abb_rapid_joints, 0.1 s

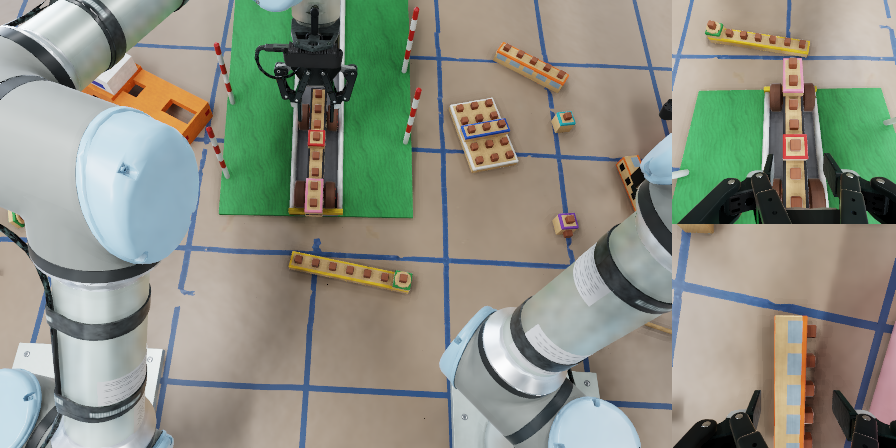R joints 46 -72 115 -133 -90 -55, 467 -638 45, 1 0 -100, 19 -98 0, 71. L joints -110 -126 -69 -97 83 160, 529 9 137, -41 0 -91, -2 100 0, 53. Camera -4 -44 900, 39 1 -92, 5 -100 1
T_ROB_R: MoveAbsJ [46.2,-72.4,114.7,-133.0,-90.3,-55.4], vmax, fine, tool0;
T_ROB_R: g_MoveTo 70.7;
T_ROB_L: MoveAbsJ [-109.6,-125.6,-68.8,-97.5,82.9,160.2], vmax, fine, tool0;
T_ROB_L: g_MoveTo 53.3;

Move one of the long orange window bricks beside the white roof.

T_ROB_R: MoveAbsJ [46.2,-71.3,115.3,-134.5,-90.3,-55.4], vmax, fine, tool0;
T_ROB_R: g_MoveTo 71.1;
T_ROB_L: g_MoveTo 53.8;
